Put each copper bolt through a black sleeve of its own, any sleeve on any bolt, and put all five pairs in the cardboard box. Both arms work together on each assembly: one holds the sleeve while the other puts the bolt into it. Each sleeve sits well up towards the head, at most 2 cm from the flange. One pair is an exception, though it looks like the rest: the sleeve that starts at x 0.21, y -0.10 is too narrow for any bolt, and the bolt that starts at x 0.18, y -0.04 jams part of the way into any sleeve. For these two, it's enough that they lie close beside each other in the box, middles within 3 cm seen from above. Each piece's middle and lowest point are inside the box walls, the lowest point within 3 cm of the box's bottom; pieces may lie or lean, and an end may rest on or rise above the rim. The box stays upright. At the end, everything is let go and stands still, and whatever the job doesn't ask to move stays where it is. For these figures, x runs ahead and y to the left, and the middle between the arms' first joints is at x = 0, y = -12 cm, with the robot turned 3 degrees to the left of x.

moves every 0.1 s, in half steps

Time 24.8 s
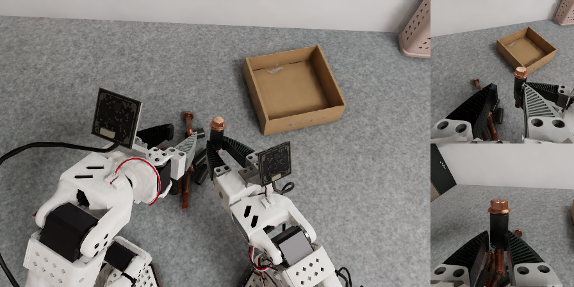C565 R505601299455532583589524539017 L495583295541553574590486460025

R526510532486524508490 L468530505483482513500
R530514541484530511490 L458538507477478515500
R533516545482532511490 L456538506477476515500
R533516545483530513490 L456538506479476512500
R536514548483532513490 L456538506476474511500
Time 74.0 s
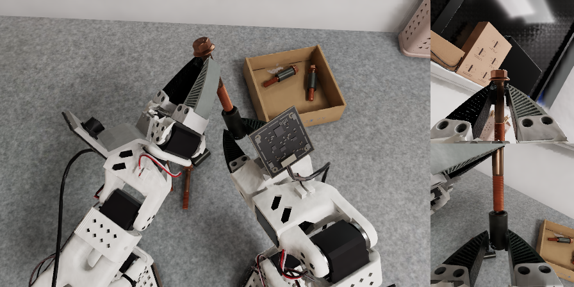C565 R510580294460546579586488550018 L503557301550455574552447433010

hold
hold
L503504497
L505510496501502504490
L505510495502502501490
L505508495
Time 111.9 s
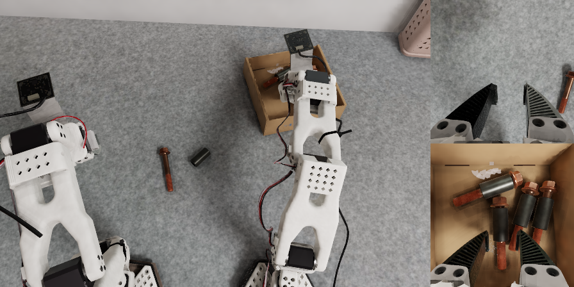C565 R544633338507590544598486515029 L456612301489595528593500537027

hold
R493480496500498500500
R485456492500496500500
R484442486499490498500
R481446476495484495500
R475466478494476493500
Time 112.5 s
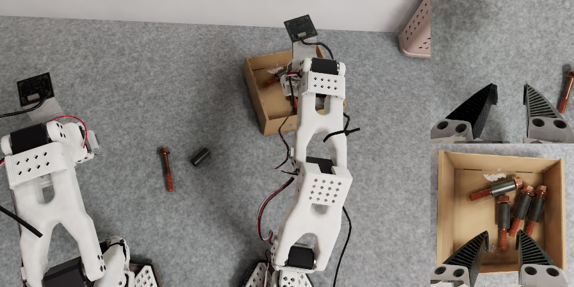C565 R542622334506590543596483522029 L456612301489595528593500537027

R472486483495470491500
R470502483491468490500
R470500483493468490500
R470500481492468492500
R471502479489468491500
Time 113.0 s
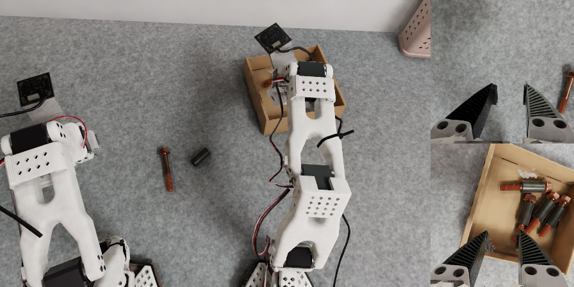C565 R536621330502592539586478547029 L456612301489595528593500537027

R471502479490468493500
R471502479490468493500
R472500481492466492500
R472500483492468492500
R472502483492468494500
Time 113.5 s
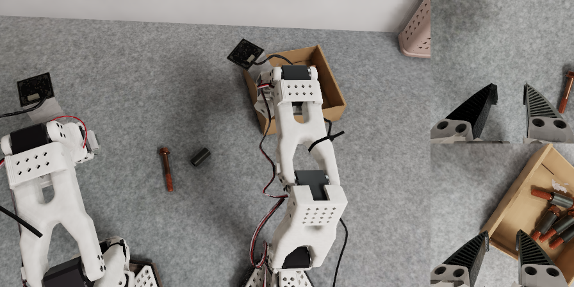C565 R528621325499595531564477574029 L456612301489595528593500537027

R472502481494466493500
R472500481494466493500
R472500483492468494500
R472500483492466494500
R474500482494466493500
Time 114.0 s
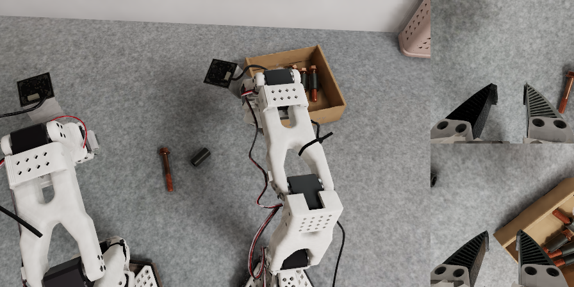C565 R522621321497597524537478590029 L456612301489595528593500537027

R474500482494468493500
R474500480492468494500
R474498482494466493500
R474500482495466495500
R473498485495468495500
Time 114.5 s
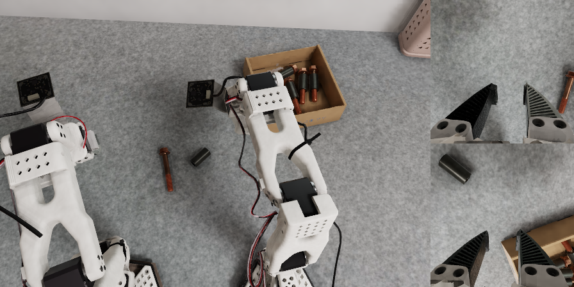C565 R517621317496598519510482598029 L456612301489595528593500537027

R471494487496466495500
R473500487496466495500
R475504484492468494500
R476504482492466494500
R475502484495466495500
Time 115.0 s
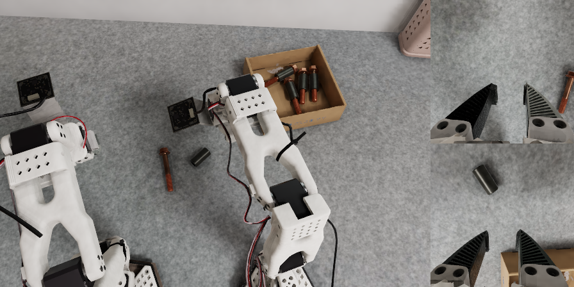C565 R510621313496599511476488596029 L456612301489595528593500537027

R475502484493466496500
R475502484493466496500
R475502484495468495500
R474502482493466496500
R475502484493466496500
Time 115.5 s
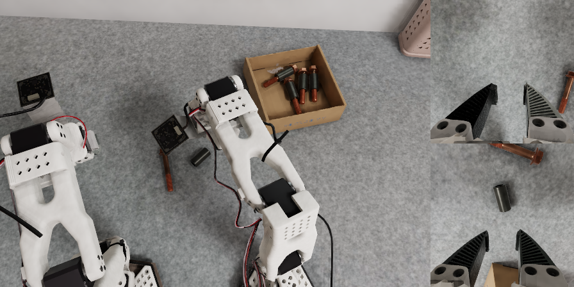C565 R505621309498600506450494587029 L456612301489595528593500537027

R475504484495466495500
R482512488495476497500
R492520494497488497500
R496520495498492499500
R495518495498494499500
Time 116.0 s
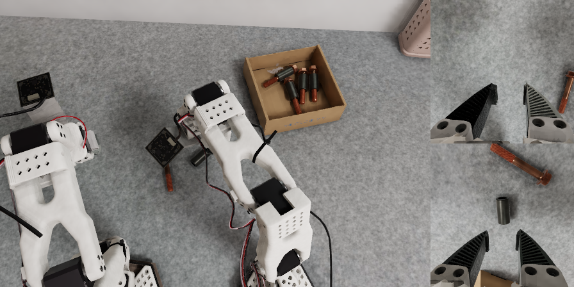C565 R501624308499600504435496576029 L456612301489595528593500537027

R495518495498494499500
R495518495498492499500
R496518493495492497500
R496512495
R499506496
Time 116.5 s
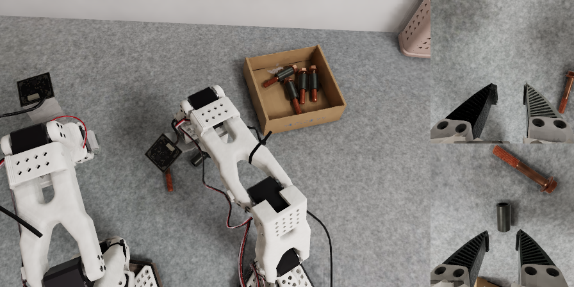C565 R500626307500600502432498574029 L456612301489595528593500537027

R499504498
R498504499
hold
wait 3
R498518499500498500493
R498530499500498500493
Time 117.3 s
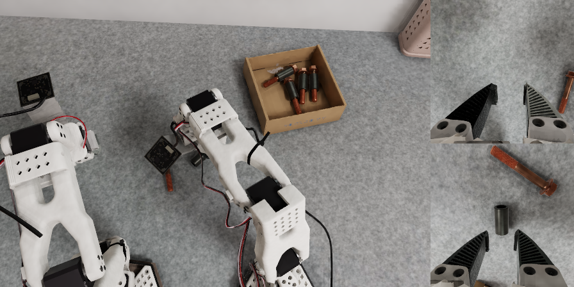C565 R499629307499600502432498573026 L456612301489595528593500537027

R499528496500498500495
R499520498
R499518498
R499518498
R499514498
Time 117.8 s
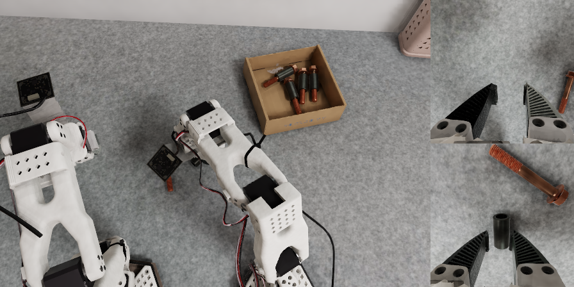C565 R499634307499600503431498572023 L456612301489595528593500537027

R500514500
R500514500
R502514499
R502508499
hold
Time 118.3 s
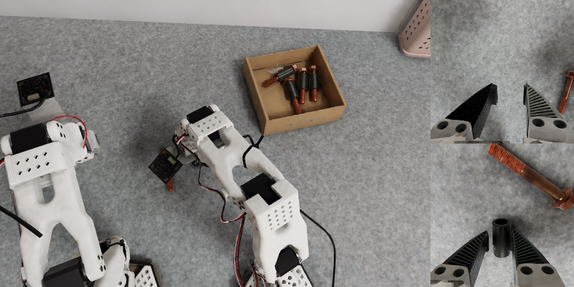C565 R499637307499600502431498572023 L456612301489595528593500537027

hold
hold
R500500500500500500477
R500500500500500500477
R500500500500500500483
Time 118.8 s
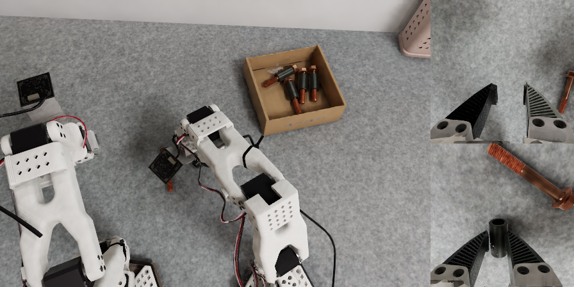C565 R499637307499600503431498572017 L456612301489595528593500537027

R500500500500500500483
R500500500500500500483
R503466503502504501490
R504434507503508503490
R510440514505520505490
R517462516508532506490
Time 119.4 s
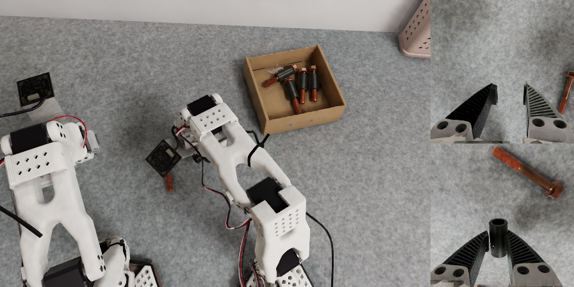C565 R500630306500600502433499574017 L456612301489595528593500537027

R523482514505538505490
R522492512503538503490
R522492512505538505490
R522488512505536505490
R523488514505538505490
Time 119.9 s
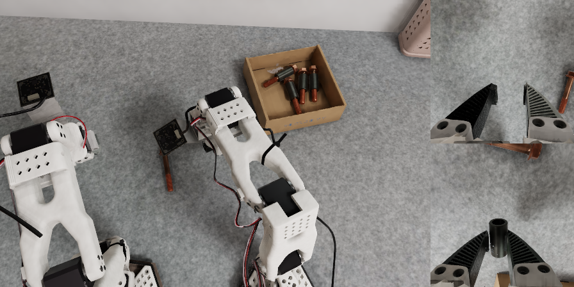C565 R505627310498600507463493593017 L456612301489595528593500537027

R523490514505538505490
R523488514505538505490
R524490512505538505490
R523486516508538506490
R522484519510538507490
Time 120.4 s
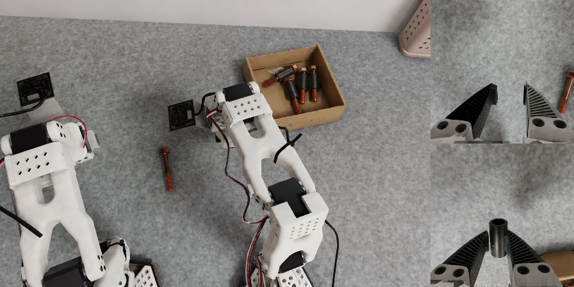C565 R511625312497599511495489599017 L456612301489595528593500537027

R522484519510536507490
R521486517508536506490
R523492514504538505490
R524496512502538506490
R525492514504538505490
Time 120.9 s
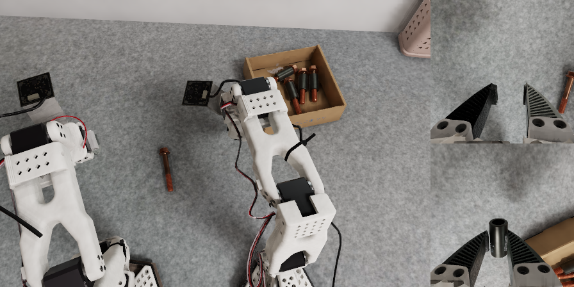C565 R515624315496599515523486596017 L456612301489595528593500537027

R525492514506536507490
R524490512506536507490
R523492508502538506490
R524490510502538506490
R524490512504538505490
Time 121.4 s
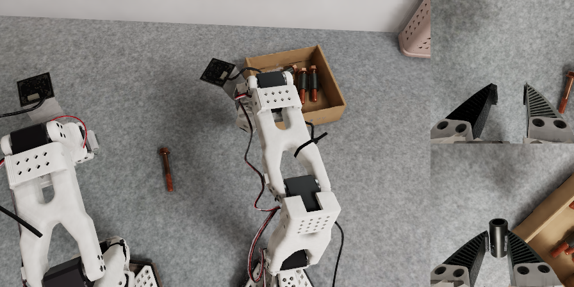C565 R521622318497598519556486582017 L456612301489595528593500537027

R525490514506538507490
R524492512504538507490
R524492512504536507490
R524490512504536507490
R526490511506536507490
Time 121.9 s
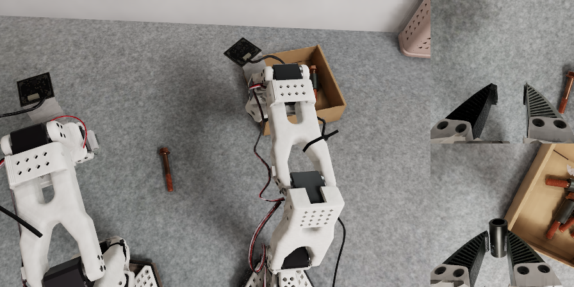C565 R526621321498597523577487562017 L456612301489595528593500537027

R527492513506538507490
R525490514506538507490
R524490512504538507490
R524490512506536507490
R527490513507536509490
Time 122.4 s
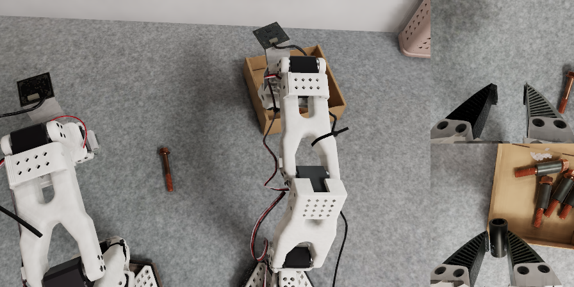C565 R532619325500596528594491532017 L456612301489595528593500537027

R527490513507538509490
R527490513507538509490
R527494513507536509490
R527496513507536509490
R518506514504526507490
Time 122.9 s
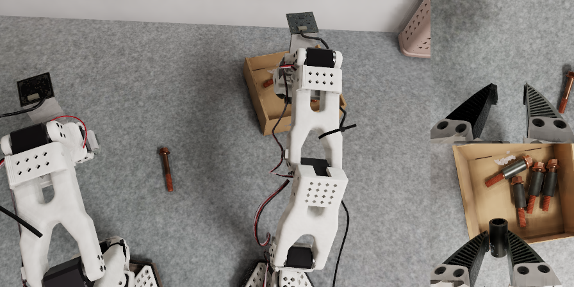C565 R538618329503595532600496503017 L456612301489595528593500537027

R512514513503514503490
R507516510502508501490
R507510510504508501490
R507510509502508501490
R508510508502508501490
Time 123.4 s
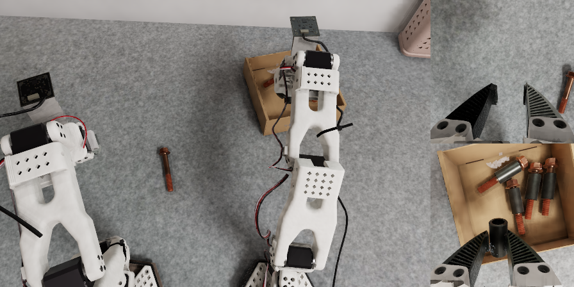C565 R539622331503595532600498498017 L456612301489595528593500537027

R507506509504508501490
R508506508504508501490
R506504507502506501490
R505500503502506501490
R504496501
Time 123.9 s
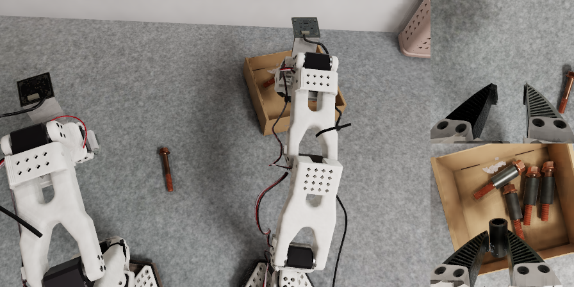C565 R539624333503594534600498496017 L456612301489595528593500537027

R504498499
R504494501
R502494501
R502496499
R502496499
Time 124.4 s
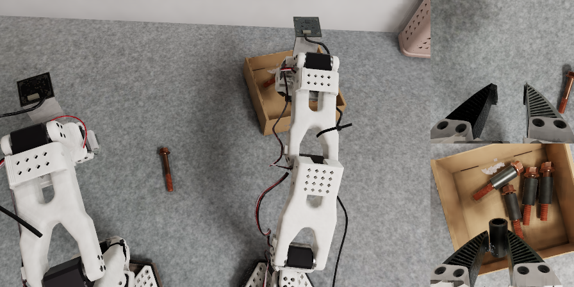C565 R540624333504594535600498494017 L456612301489595528593500537027

hold
hold
hold
hold
R497514497496498501490
R495526495494498500490
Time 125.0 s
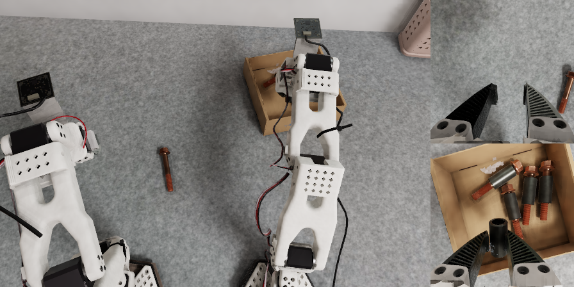C565 R540625333504594535600498494017 L456612301489595528593500537027

R494530493492498500490
R493522496494498500490
R493518496494498502490
R495514497
R498518499
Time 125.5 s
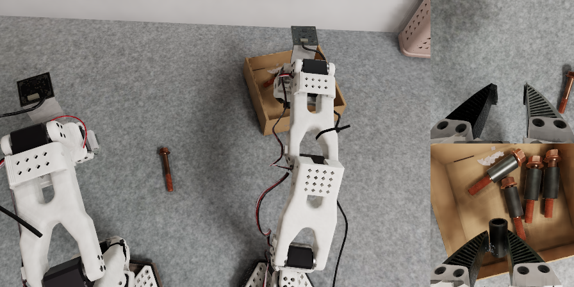C565 R540629332503595531600499494017 L456612301489595528593500537027

R498518501
R498520499
R498520501
R498514499
R498508499
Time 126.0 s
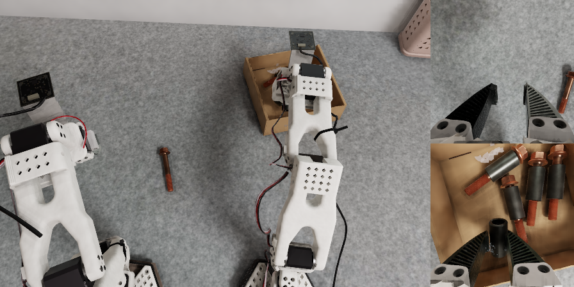C565 R540632332503595531600499494017 L456612301489595528593500537027

R498504499
R498506499
R498504501
R498504499
R498504499
hold
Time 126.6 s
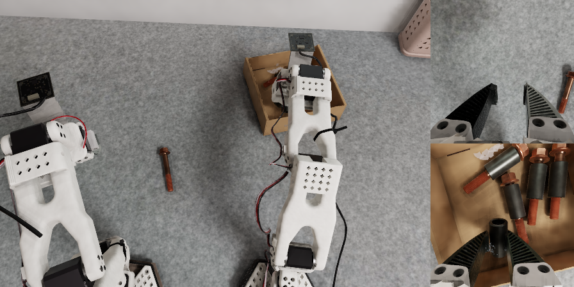C565 R540633332503595530600499494017 L456612301489595528593500537027

hold
hold
R499502498498500501514
R500500500500500500506
hold
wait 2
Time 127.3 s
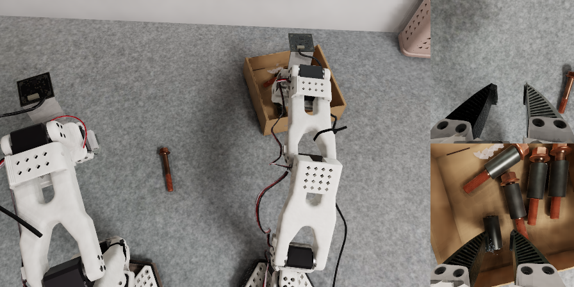C565 R540633332503596529600499494023 L456612301489595528593500537027

hold
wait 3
R498480499
R495458497502498499500
R484444486500498500500
R473434477499498502500
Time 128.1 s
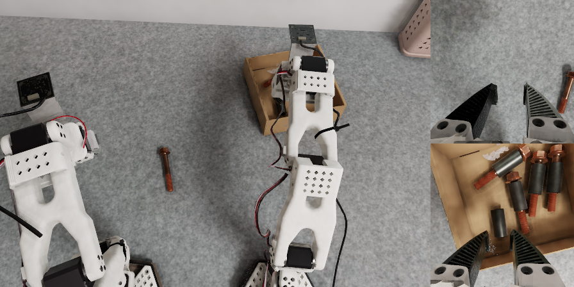C565 R537625330502596529600499494023 L456612301489595528593500537027

R455460473497496503500
R441488473497494505500
R443500474497494503500
R445500474495494504500
R440500471495492504500
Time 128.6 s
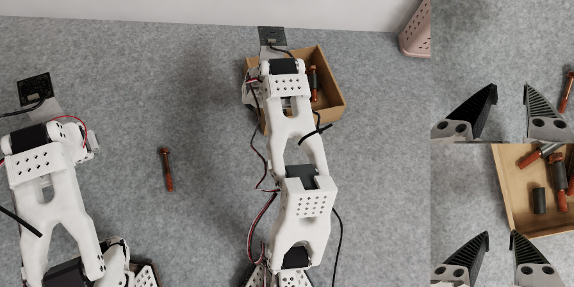C565 R523621323497597525600503499023 L456612301489595528593500537027

R443498474497492503500
R446500471495492504500
R441500469492490502500
R444498470494490502500
R444498472494492502500
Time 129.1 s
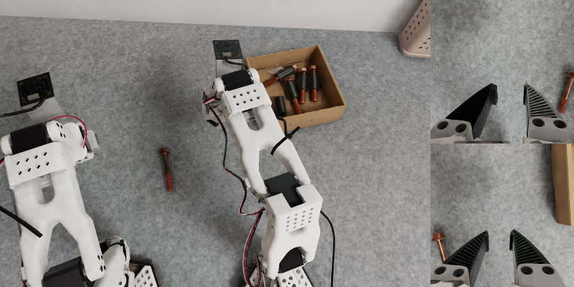C565 R509621316494598520600505506023 L456612301489595528593500537027

R440500471494490500500
R445500476494490500500
R445500476496492499500
R445498476496492501500
R454500478496492499500
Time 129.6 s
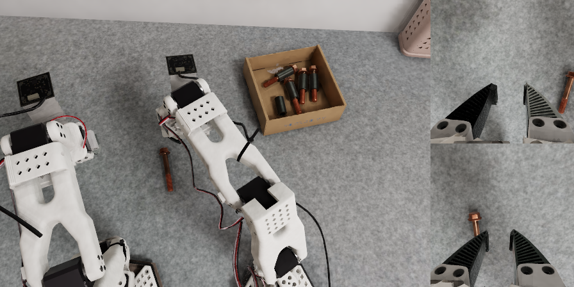C565 R493622308492599513599506514023 L456612301489595528593500537027

R469500486498494499500
R478510489
R483516492498498501500
R485518492
R488516493498498499500
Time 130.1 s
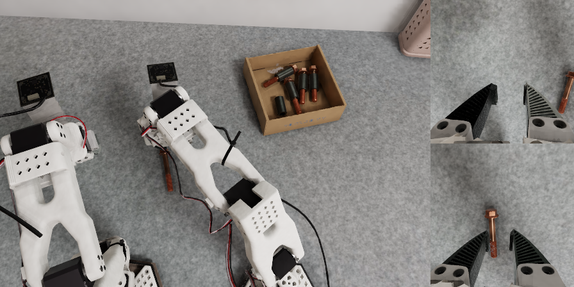C565 R487624306492599512598506516023 L456612301489595528593500537027

R490514494
R493514496
R491512496500498500500
R491512496
R495512495
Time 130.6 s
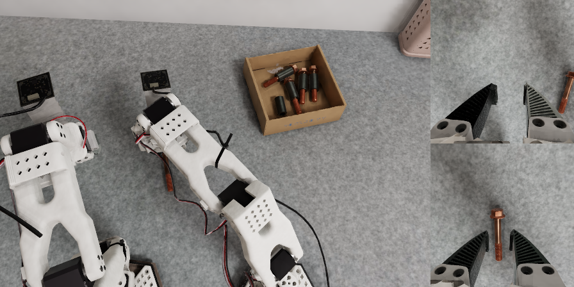C565 R485627305491599512598506517023 L456612301489595528593500537027

R498506499
hold
hold
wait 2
R497516497499496498493
R495528495499494498493
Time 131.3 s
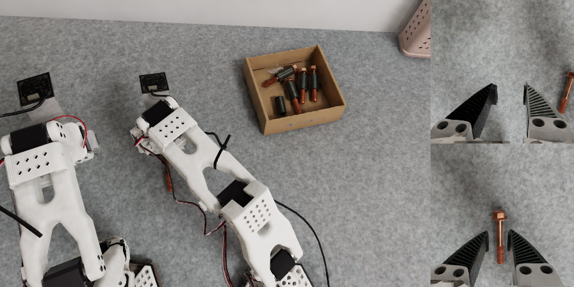C565 R484629305491599512598506518019 L456612301489595528593500537027

R498528494497494497495
R499522498
R498520501
R500518500
R500514500
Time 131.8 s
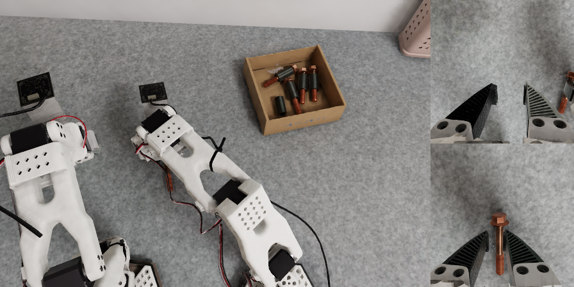C565 R483634305492599511598506519016 L456612301489595528593500537027

R500514500
R500516500
R501514502
R502508499
R502504499
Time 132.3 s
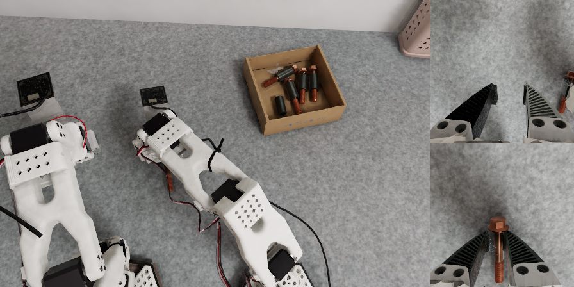C565 R483637305492599510598506519016 L456612301489595528593500537027

hold
hold
hold
R500500500500498500484
R500502500500498500484
R501500502500498500490
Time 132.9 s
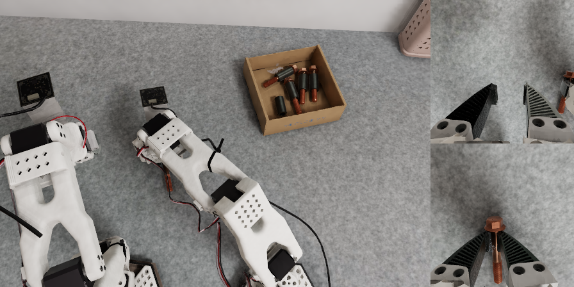C565 R483637305492599510598506520011 L456612301489595528593500537027

R500500500500500500490
R500500500500500500490
R501470498501500502490
R503438497
R527426513505504505490
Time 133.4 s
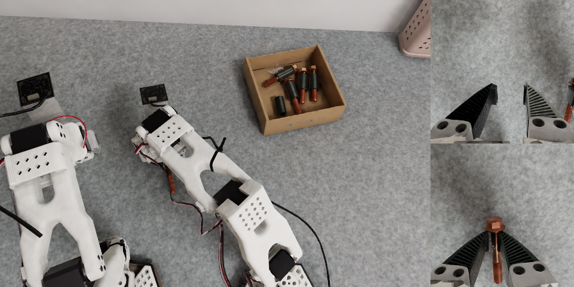C565 R485631304494599508598504521011 L456612301489595528593500537027

R550430532510508507490
R565432540514512506490
R566434544517510508490
R569438545521510507490
R573442544520512505490
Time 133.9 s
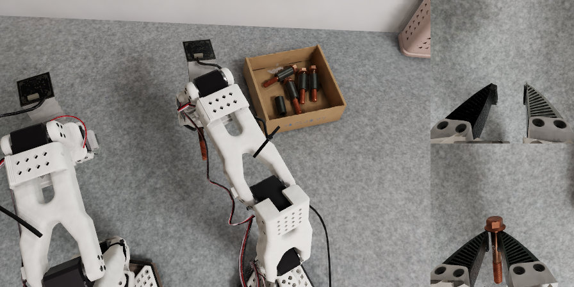C565 R502616314491597521599506514011 L456612301489595528593500537027

R566456542519510503490
R559472542519508501490
R551482535515508500490
R554492537514508498490
R560502535513506496490
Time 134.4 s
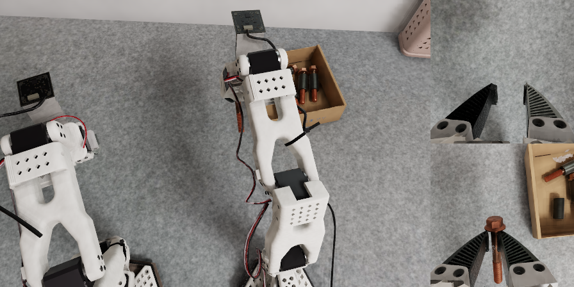C565 R517612324494594534600504508011 L456612301489595528593500537027

R559504531513506494490
R557504532513504494490
R553506535515504494490
R548506532513506494490
R533496522512504497490
